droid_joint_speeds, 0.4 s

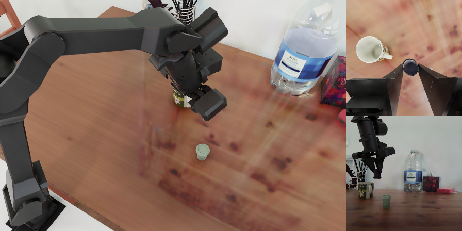R joints -28 106 89 -51 0 -1, 382 -207 137, 32 -18 -93, -46 -89 1, 26. Camera -17 -358 616, 54 30 -79, 48 -88 0

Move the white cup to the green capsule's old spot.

[0.42, 0.51, 0.67, -0.17, -0.01, 0.00, 0.78]
